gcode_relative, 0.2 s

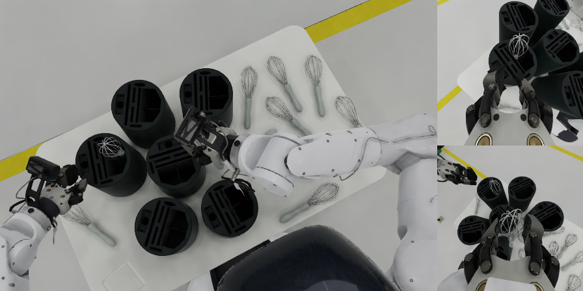R 432 4 385, 62 51 -60, 61 -79 -4, 49. L 491 289 260, 50 -66 -56, -72 -67 15, 22. Camera 225 34 1227, 19 -9 -98, -42 -91 0

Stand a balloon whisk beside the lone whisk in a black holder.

T1 G91 G1 X3.3 Y15.6 Z6.9 A1.0 B-2.0 C0.1 S5.8
T2 G91 G1 X11.0 Y-4.1 Z1.7 A-1.0 B0.1 C0.5 S22.2
